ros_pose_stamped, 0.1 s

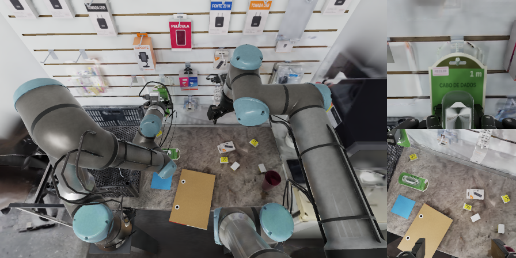R 340 -151 526, 12 4 -99, 31 -95 0, 88. L 574 135 367, 86 1 -50, 1 -100 -1, 44. Camera -128 -32 1162, 55 0 -83, 0 -100 0
right_pose: {position: {x: 0.3399, y: -0.1508, z: 0.5263}, orientation: {x: -0.986, y: -0.156, z: -0.061, w: 0.009}}
right_gripper: {position: 0.0876}
left_pose: {position: {x: 0.5736, y: 0.1348, z: 0.3672}, orientation: {x: -0.867, y: -0.002, z: -0.499, w: 0.005}}
left_gripper: {position: 0.0443}

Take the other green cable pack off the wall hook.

right_pose: {position: {x: 0.3399, y: -0.1508, z: 0.5261}, orientation: {x: -0.986, y: -0.156, z: -0.061, w: 0.009}}
left_pose: {position: {x: 0.5553, y: 0.1351, z: 0.3780}, orientation: {x: -0.898, y: -0.002, z: -0.440, w: 0.004}}
left_gripper: {position: 0.0036}
